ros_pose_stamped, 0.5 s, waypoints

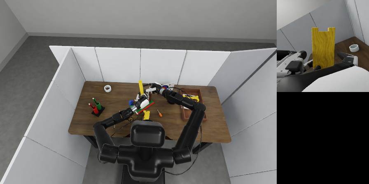R 547 -12 258, -3 100 -5, 91 1 -42, 73, tips -5 92 187, -5 184 182, -14 122 115, -33 124 111, -52 127 109. L 515 13 224, 100 8 -2, 8 -99 13, 26, tips 9 120 180, 7 164 176, 17 124 115, 36 124 110, 55 128 108. Camera -186 30 1253, 57 1 -82, 1 -100 -1
right_pose: {position: {x: 0.5466, y: -0.0117, z: 0.2575}, orientation: {x: -0.604, y: -0.399, z: -0.361, w: 0.588}}
right_gripper: {position: 0.0729}
right_thumb: {thumb_x: -0.0053, thumb_y: 0.0919, thumb_z: 0.1875}
right_index: {index_x: -0.0045, index_y: 0.1837, index_z: 0.1816}
right_middle: {middle_x: -0.0141, middle_y: 0.1221, middle_z: 0.1146}
right_ring: {ring_x: -0.0333, ring_y: 0.1242, ring_z: 0.1113}
right_little: {little_x: -0.0521, little_y: 0.1272, little_z: 0.1087}
left_pose: {position: {x: 0.5149, y: 0.0126, z: 0.2235}, orientation: {x: 0.709, y: 0.074, z: 0.701, w: 0.019}}
left_gripper: {position: 0.0256}
left_thumb: {thumb_x: 0.0094, thumb_y: 0.1197, thumb_z: 0.1798}
left_index: {index_x: 0.0075, index_y: 0.1643, index_z: 0.1758}
left_middle: {middle_x: 0.0172, middle_y: 0.1238, middle_z: 0.1145}
left_ring: {ring_x: 0.0356, ring_y: 0.1239, ring_z: 0.1101}
left_little: {little_x: 0.0550, little_y: 0.1276, little_z: 0.1079}

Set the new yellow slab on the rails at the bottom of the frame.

right_pose: {position: {x: 0.5453, y: 0.0137, z: 0.2592}, orientation: {x: -0.596, y: -0.412, z: -0.355, w: 0.591}}
right_gripper: {position: 0.0802}
right_thumb: {thumb_x: -0.0053, thumb_y: 0.0926, thumb_z: 0.1874}
right_index: {index_x: -0.0046, index_y: 0.1831, index_z: 0.1816}
left_pose: {position: {x: 0.5149, y: 0.0126, z: 0.2236}, orientation: {x: 0.710, y: 0.075, z: 0.700, w: 0.019}}
left_gripper: {position: 0.0000}
left_thumb: {thumb_x: 0.0094, thumb_y: 0.1196, thumb_z: 0.1798}
left_index: {index_x: 0.0075, index_y: 0.1636, index_z: 0.1756}
